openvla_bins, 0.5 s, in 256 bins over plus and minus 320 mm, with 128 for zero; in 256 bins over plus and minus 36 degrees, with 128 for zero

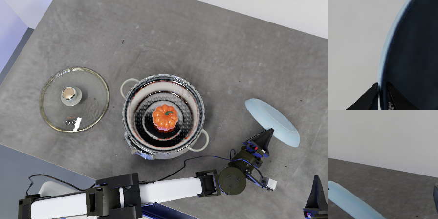R 390 157 540, -7 -96 29, 100 -6 4, 87. L 285 60 649, 67 -73 11, 6 20 98, 6. Camera 793, 1 -29 -96

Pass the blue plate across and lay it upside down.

128 128 128 128 128 128 255 125 133 132 115 118 131 62
